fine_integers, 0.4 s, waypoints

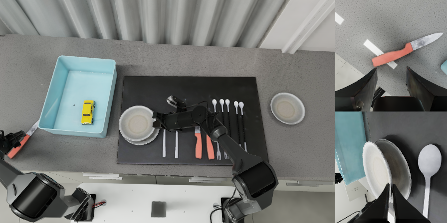R 293 21 61, 5 75 -66, -9 -66 -75, 4. L 182 539 73, 17 13 -98, 65 -76 1, 46. Camera 0 -1 921, 38 -2 -93, 3 -100 3
29263,2105,6144,-22928,1278,-128,438,18175,53898,7257,-28770,-10585,-3079,4573

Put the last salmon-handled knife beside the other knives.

29231,2136,6144,-22992,1258,-51,0,19001,53114,8502,-29159,3632,-4218,4592
